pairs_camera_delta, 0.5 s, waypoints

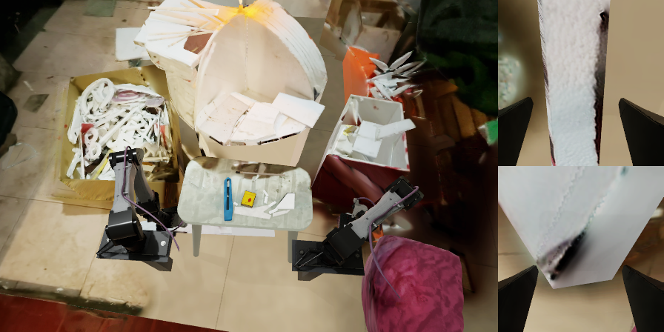R 467 326 1352, 2 28 96, 97 21 -8, 87. L -374 288 1383, 40 45 80, -6 88 -47, 87. Camera 1389, 2 -46 -89

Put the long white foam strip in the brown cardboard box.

R: position x=-1 y=+2 z=+5 rotation rx=-0.1 ry=-0.1 rz=+0.2 grip=-4 | L: position x=+0 y=+2 z=+5 rotation rx=+0.1 ry=+0.0 rz=-0.4 grip=-4
